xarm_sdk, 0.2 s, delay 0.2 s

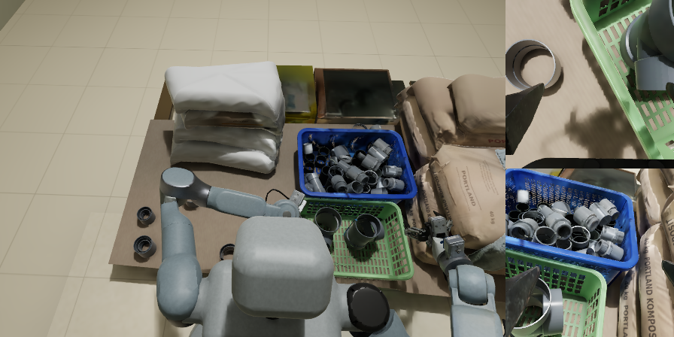R 326 -521 382, 87 0 -50, 15 -95 26, 101. L 367 -122 194, 31 -25 -92, -49 -87 7, 100. Camera -91 39 1337, 52 2 -85, 4 -100 0
right.set_servo_cartesian([326.5, -520.8, 382.0, 152.4, -55.7, 32.4])
right.set_gripper_position(850)
left.set_servo_cartesian([366.9, -122.1, 194.5, 175.7, -22.9, -27.7])
left.set_gripper_position(840)

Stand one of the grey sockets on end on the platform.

right.set_servo_cartesian([326.5, -521.0, 382.0, 152.3, -55.7, 32.4])
left.set_servo_cartesian([324.5, -31.5, 174.2, 174.5, -14.5, -18.8])
left.set_gripper_position(848)
